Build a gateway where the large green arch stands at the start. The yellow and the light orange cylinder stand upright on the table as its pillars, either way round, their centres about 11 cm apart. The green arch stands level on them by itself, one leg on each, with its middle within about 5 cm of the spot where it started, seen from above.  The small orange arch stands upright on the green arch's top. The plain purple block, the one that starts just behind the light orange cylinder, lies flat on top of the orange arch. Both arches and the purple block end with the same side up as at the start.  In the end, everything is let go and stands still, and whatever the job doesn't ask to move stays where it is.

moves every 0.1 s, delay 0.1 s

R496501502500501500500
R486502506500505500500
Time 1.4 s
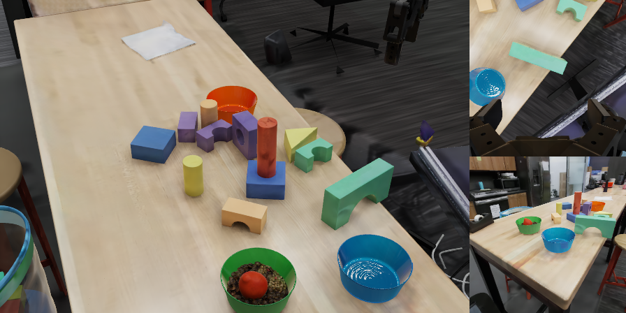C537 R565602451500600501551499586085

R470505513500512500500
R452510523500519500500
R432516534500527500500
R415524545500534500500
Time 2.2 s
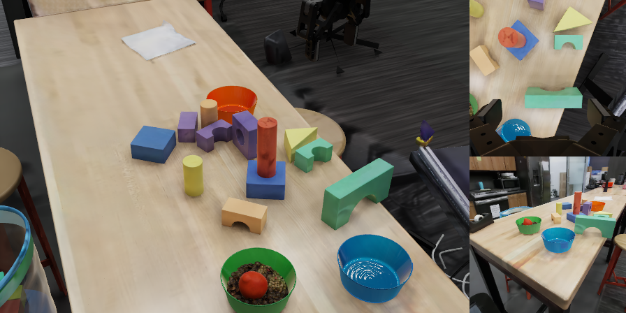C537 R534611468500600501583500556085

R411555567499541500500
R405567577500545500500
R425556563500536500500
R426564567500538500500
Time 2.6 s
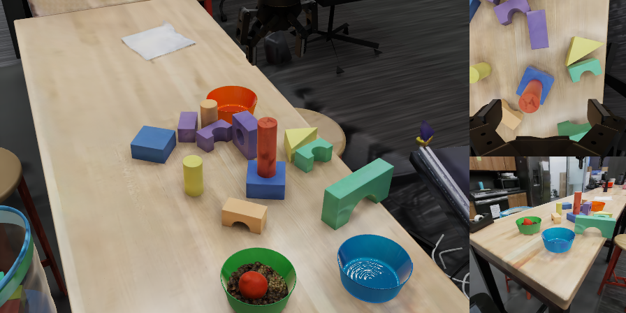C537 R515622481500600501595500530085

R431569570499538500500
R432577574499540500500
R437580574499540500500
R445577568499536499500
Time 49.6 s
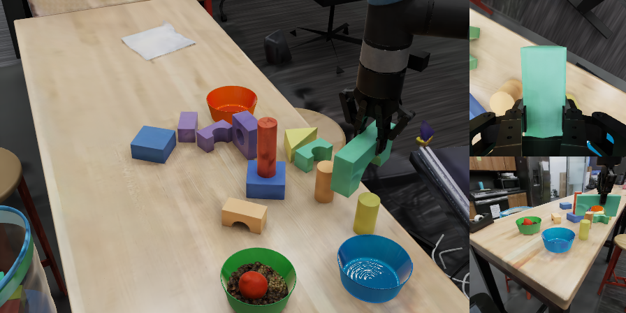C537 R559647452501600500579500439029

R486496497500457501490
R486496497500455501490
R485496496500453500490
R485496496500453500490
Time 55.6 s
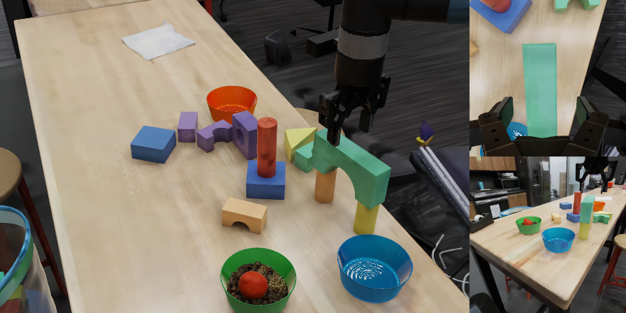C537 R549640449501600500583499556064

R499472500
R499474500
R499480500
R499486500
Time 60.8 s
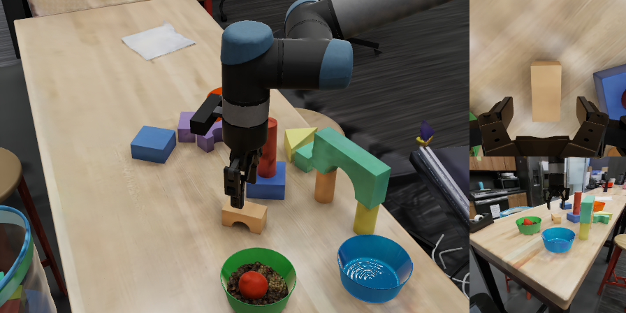C537 R504665439500600500534500594064

R501522501
R501522501
R501522501
R501524501
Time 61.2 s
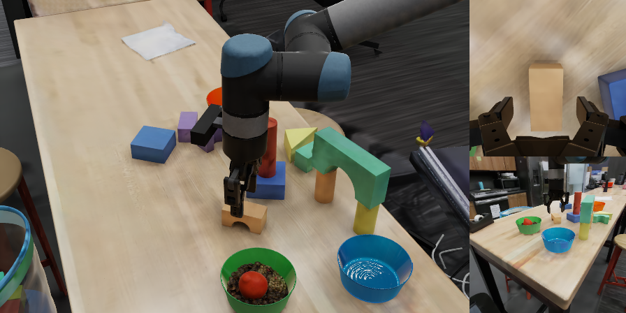C537 R504670439500600500534500594064

R502526501
R502526501
R502521501
R502516501
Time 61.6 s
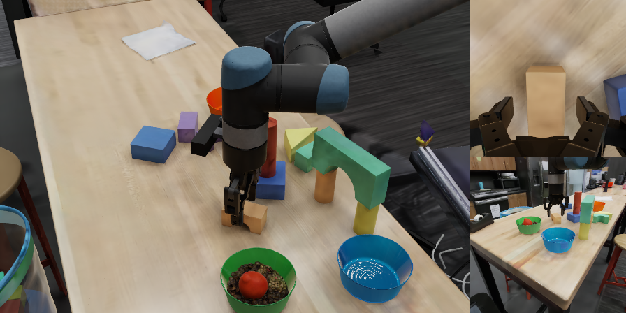C537 R504675439500600500534500594064

R501511501
R501508501
R501506501
R501505501
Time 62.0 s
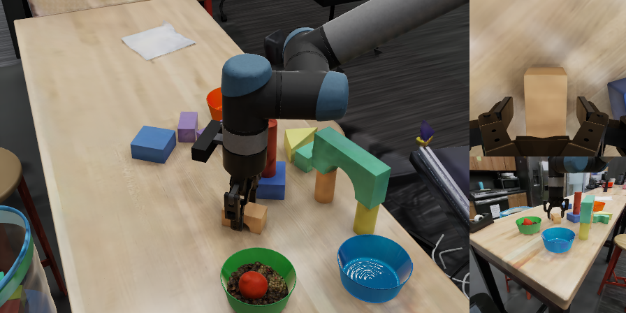C537 R504678439500600500534500594064

R502504501500500500460
R502503501500500500460
R502503501500500500460
R501502500
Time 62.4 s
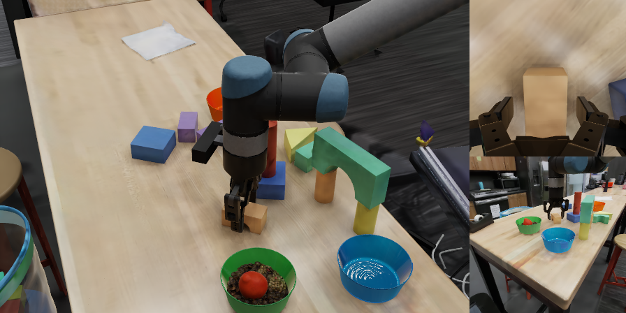C537 R504679439500600500534500594049

R500501501500500500460
R500500501500500500467
R500500501500500500471
R500500500500500500471
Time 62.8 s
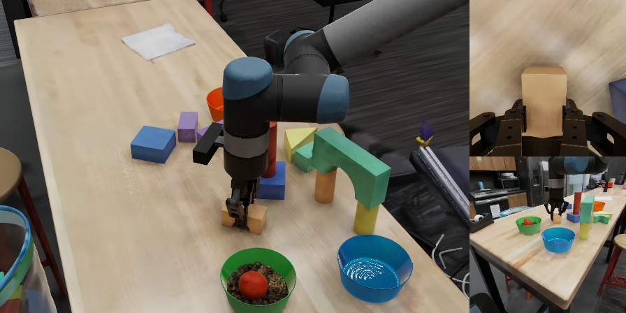C537 R504679439500600500534500594029

R500499500500500500471
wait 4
R499493500
R499487500
R499481500
R499477500
R499476500
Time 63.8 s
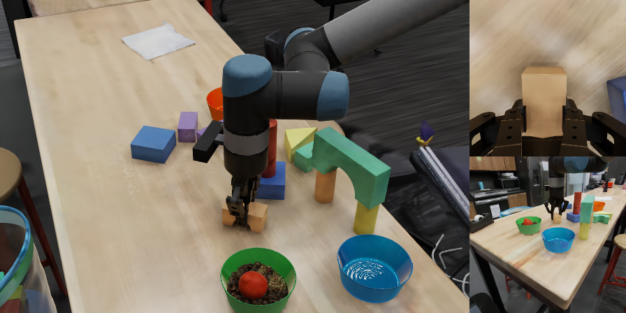C537 R505678439501600500534500594029

R498474500
R498473500
R498472500
R498472500
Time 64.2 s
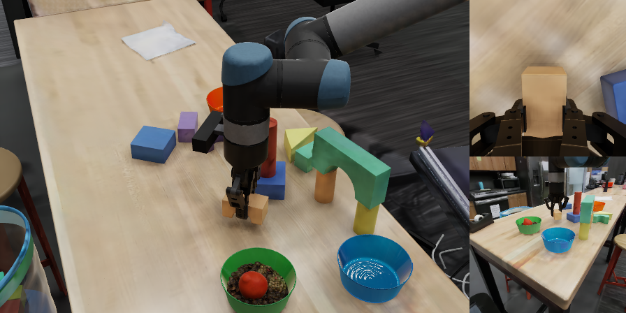C537 R505672439501600500534500594029

R499473500
R499473500
R499473500
R498472500
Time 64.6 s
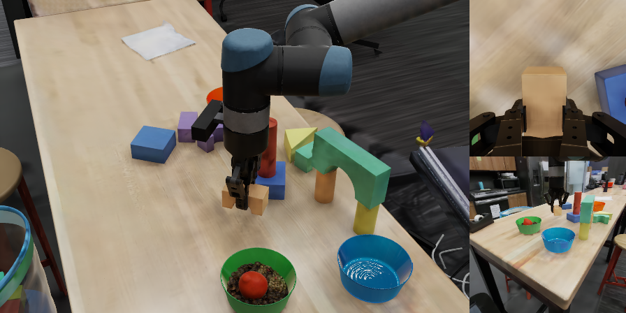C537 R505667439501600500534500594029

R498472500
R498473500
R499479500
R499485500
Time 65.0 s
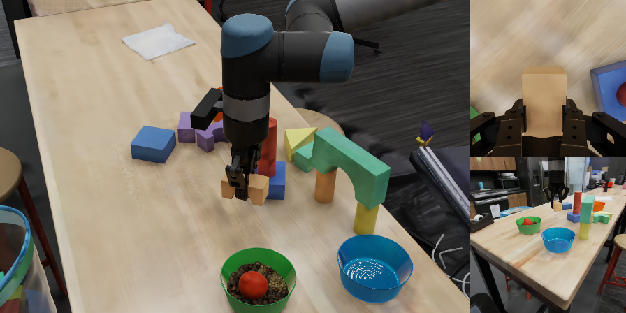C537 R504661439501600500534500594029

R499490500
R499493500
R499494500
R499495500
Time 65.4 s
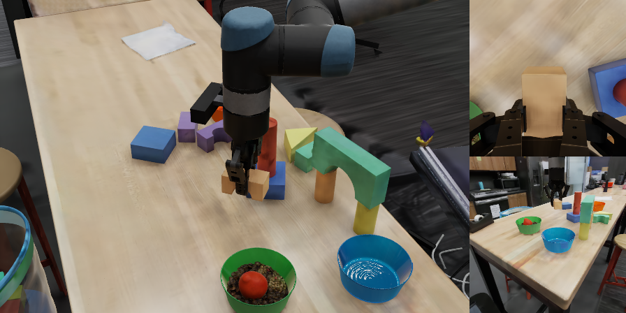C537 R504659439501600500534500594029

R499497500
hold
hold
hold
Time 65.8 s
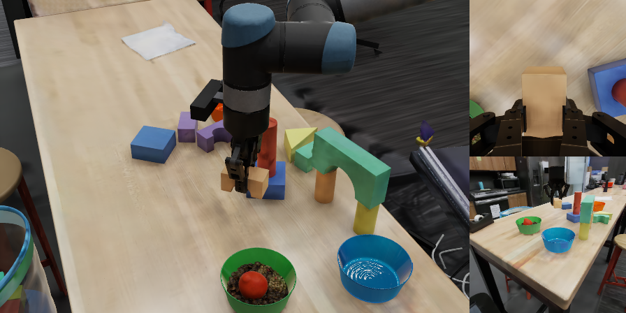C537 R504658439500600500534500594029

hold
R505495501500502500490
R521481506500509500490
R545462511500518500490
R572444516500529499490
R596434518500537499490
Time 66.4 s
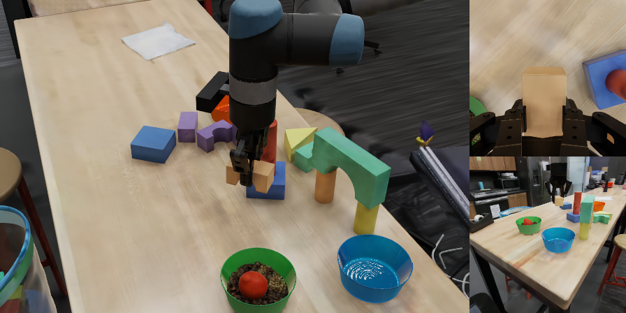C537 R508653440499600500540500592029

R613432518500543499490
R592449513500534499490
R592457511500534499490
R584468508500530499490
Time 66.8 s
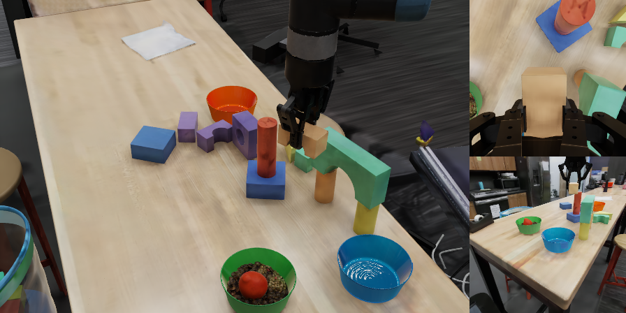C537 R534635445499600500569500573029

R571477506500525499490
R551486504500518499490
R532494502500511499490
R518499501500506499490
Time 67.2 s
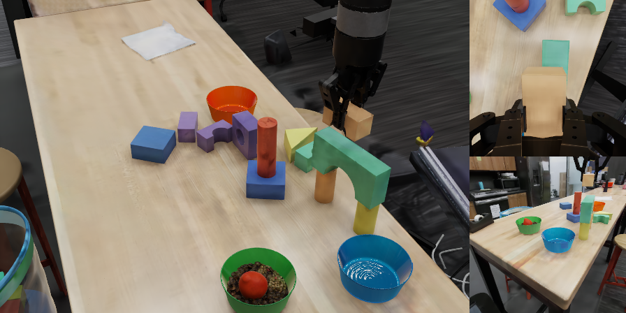C537 R549629446499600500581500558029

R509501500500503499490
R505502500
R503503500
R502503500
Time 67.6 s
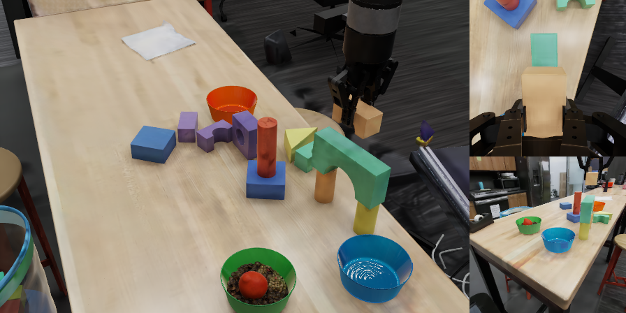C537 R551629446500600500583500556029

R501503501
hold
hold
hold
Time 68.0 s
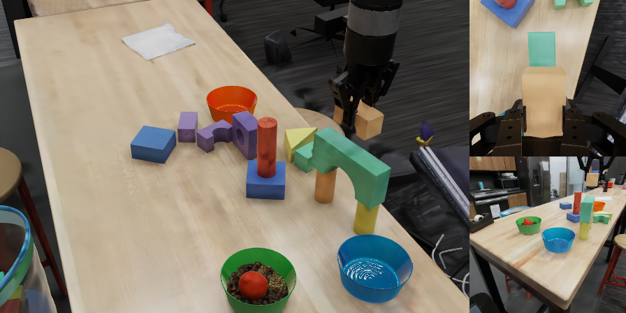C537 R551630446500600500583500556029

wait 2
R499505500
R499511500
R500517500
R500518500
R500520499
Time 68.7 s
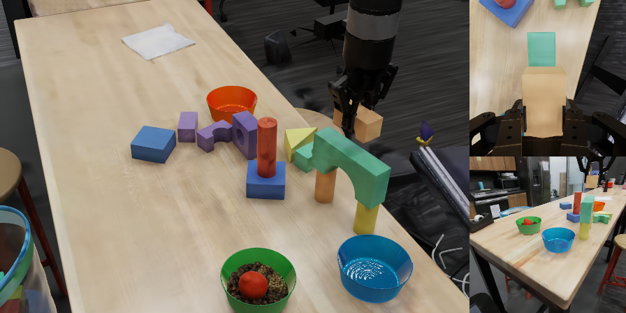C537 R551632446500600500583499556029

R500522499
R500523499
R500521500
R500517500
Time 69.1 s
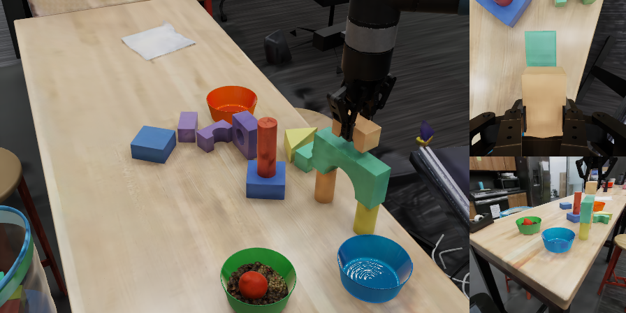C537 R551637446500600500583499556029

R500513500
R500510499
R499507499
R499505499
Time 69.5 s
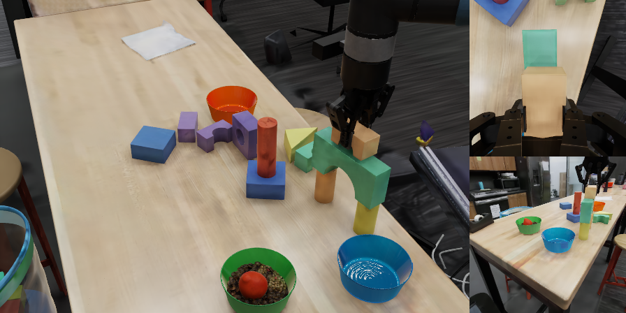C537 R551640446500600500583499556029

R499503499
R500502499
R500502499
R500501499500500500514
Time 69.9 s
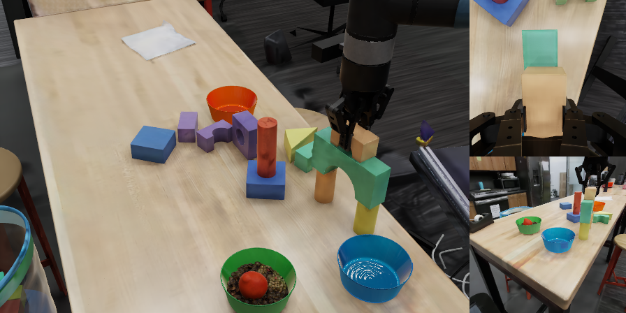C537 R551641446500600500583499556029

R500501499500500500512
R500500500500500500512
R500500500500500500512
R500500500500500500507
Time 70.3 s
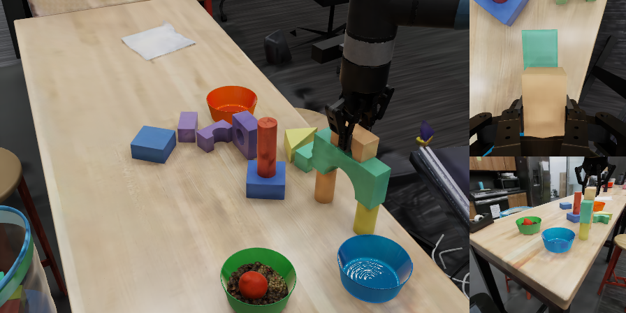C537 R551642446500600500583500556037

hold
hold
hold
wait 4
R500494500500500500517
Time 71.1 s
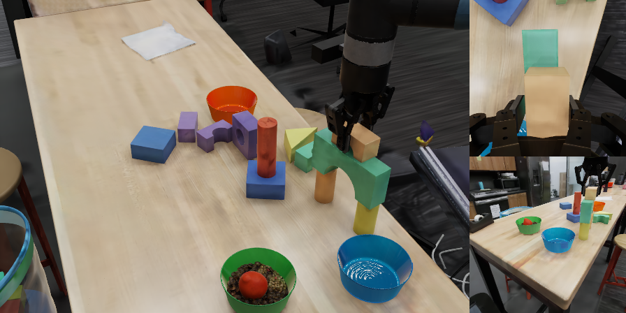C537 R551642446500600500583500556041

R500488500500500500517
R500482500500500500517
R500477500500500501517
R500474500
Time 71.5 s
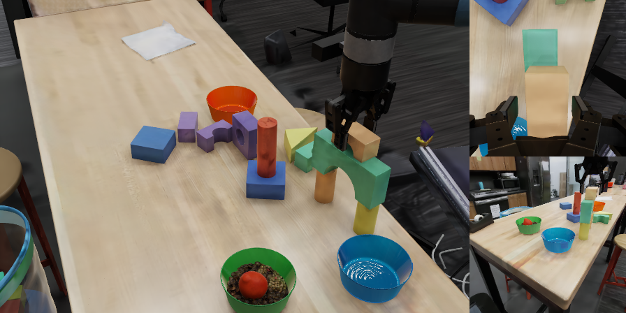C537 R551640446501600500583499556056

R500475500
R499474500
R499474500
R499473500
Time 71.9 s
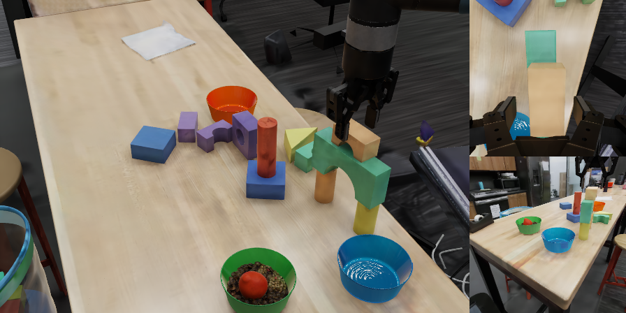C537 R551635446500600500583499556058

R499472500
R500472500
R500474500
R500474500
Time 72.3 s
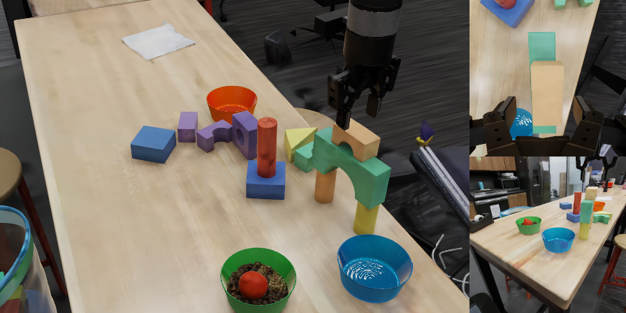C537 R551629446500600500583499556058

R500474500
R500473500
R500472500
R500472500
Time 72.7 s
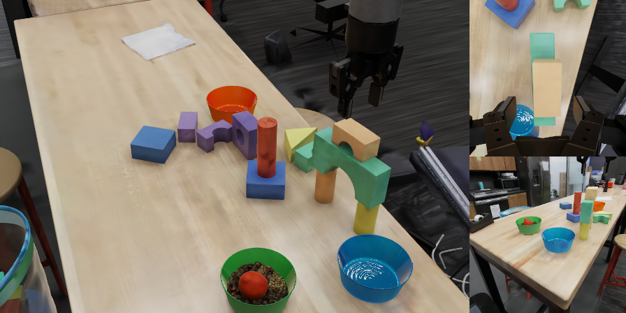C537 R551624446500600500583500556058

R500474500
R499480500
R499486500
R499491500
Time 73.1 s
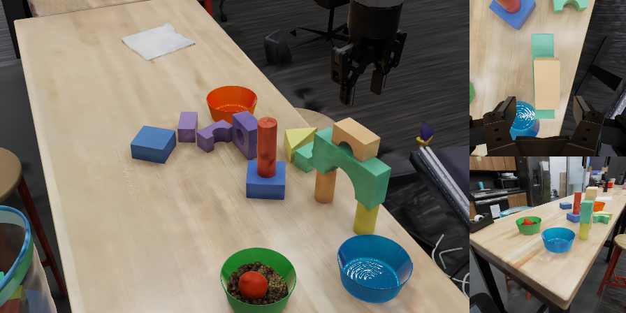C537 R551618446500600500583500556058

R499495500
R500496500
R500497500
hold
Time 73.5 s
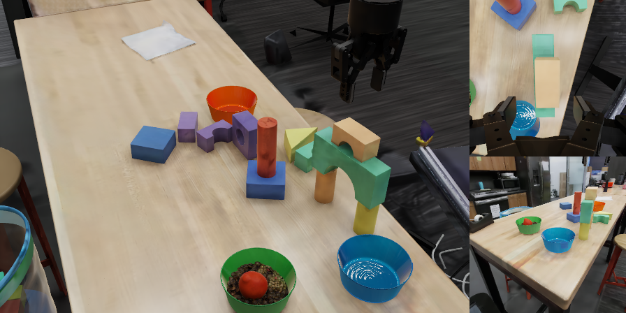C537 R551617446500600500583500556058

hold
hold
R493501503500501500500
R475504512500505500500
R447510526500510500500
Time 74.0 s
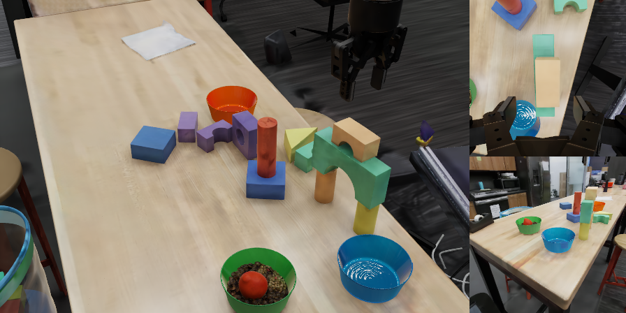C537 R551616446500600500583500556058

R416520544500516500500
R387533565500522500500
R405530557500519500500
R391543573500522500500
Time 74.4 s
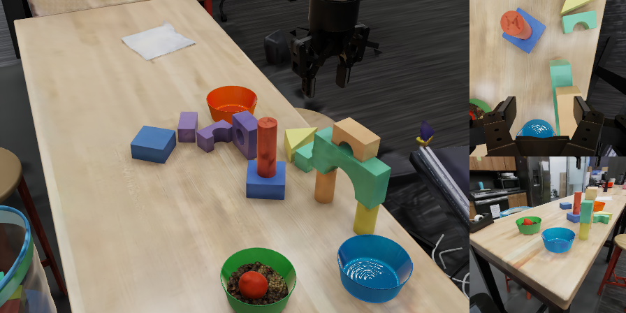C537 R534620455500600500589500546058

R420535557500516500500
R405551575500520500500
R428542559500516500500
R414560579500520500500
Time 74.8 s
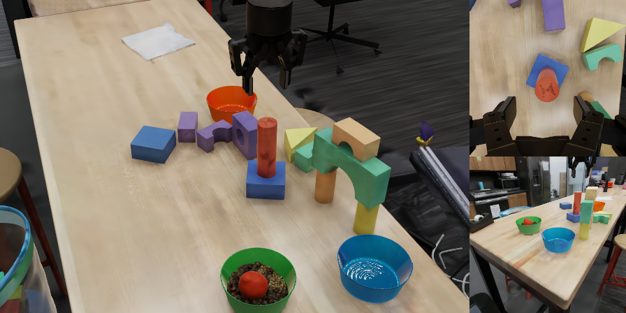C537 R511629470500600500595500532058

R435549562500516500500
R425567580500519500500
R423581592500521500500
R439569577500517500500
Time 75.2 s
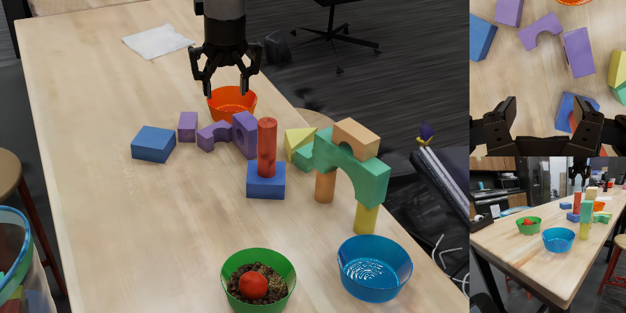C537 R493642486500600500598500518058

R442576581500518500500
R452572574500517500500
R462562562500514500500
R474545545500510500500
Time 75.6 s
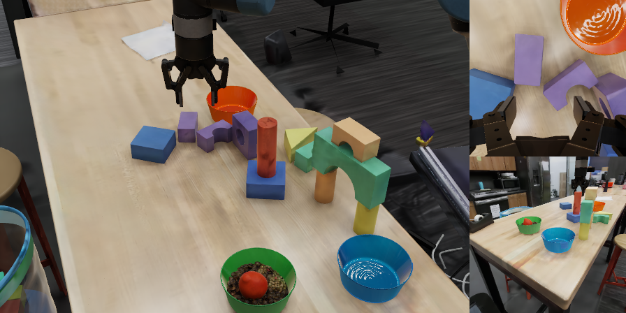C537 R478659505500600500600500503058

R485529528500506500500
R492517515500503500500
R496509508
R498506505
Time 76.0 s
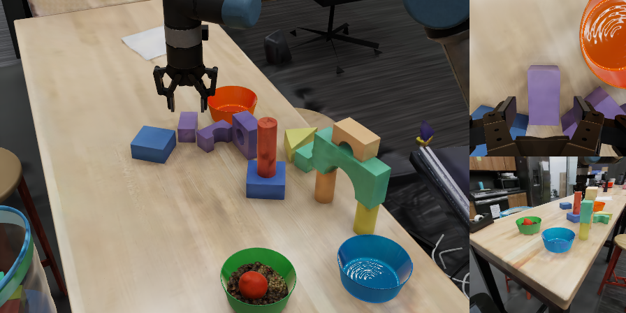C537 R474667514500600500600500497058

R499504503
R500503502
R500502501
hold
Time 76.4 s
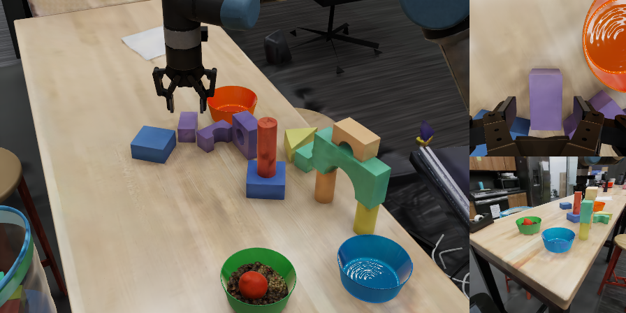C537 R473668514500600500600500496058

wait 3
R501506499
R501512499
R501513499
R501517499
R501520499
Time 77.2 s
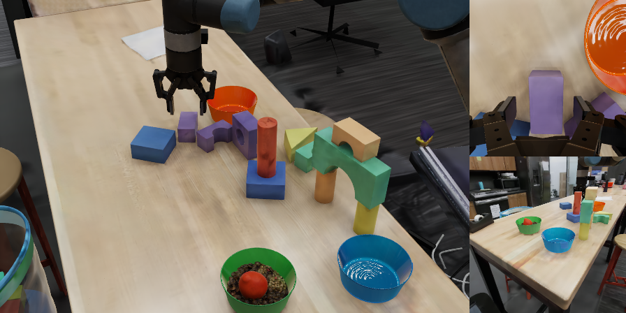C537 R473670515500600500600500496058

R501523499
R501525499
R501525499
R501520499
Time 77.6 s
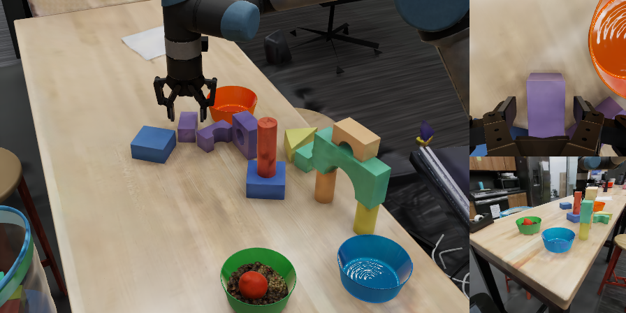C537 R473675515500600500600500496058

R501515499
R501510499
R501507499
R501505499
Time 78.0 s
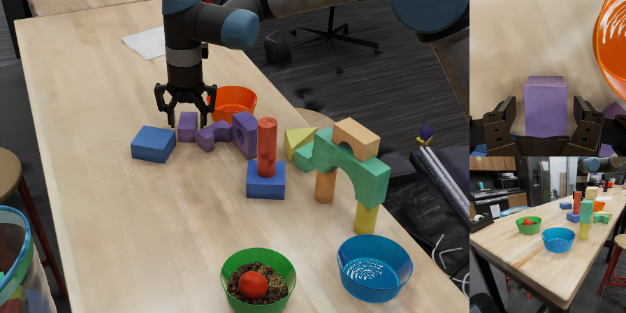C537 R473678515500600500600500496058

R501504499
R501503499500500500460
R501502499500500500460
R501501500500500500460
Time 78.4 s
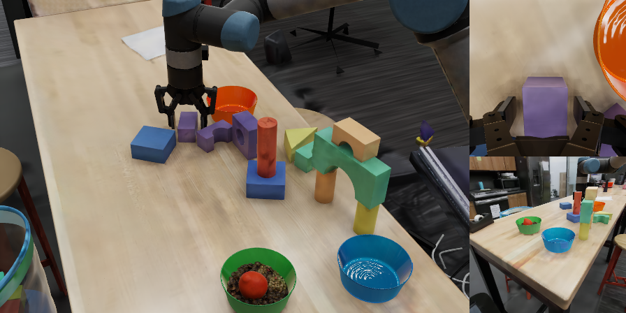C537 R473679515500600500600500496058

hold
R500499500500500500460
R500499500500500500470
R500499500500500500470
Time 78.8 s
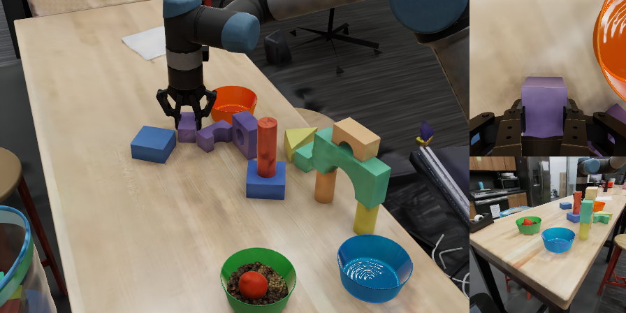C537 R473680514500600500600500496030

R500499500500500500470
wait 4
R499493500
R499487500
R499481500
R499476500
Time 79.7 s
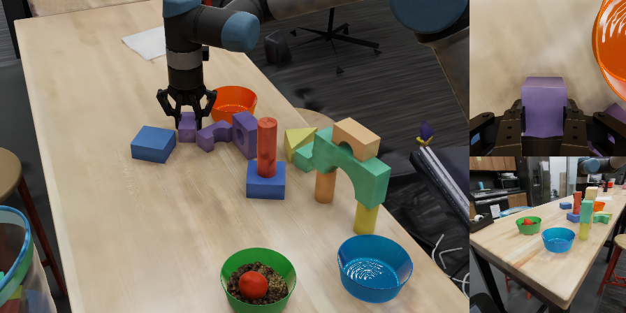C537 R474679514500600500600500496030

R499473501
R499471501
R498473501
R498472501
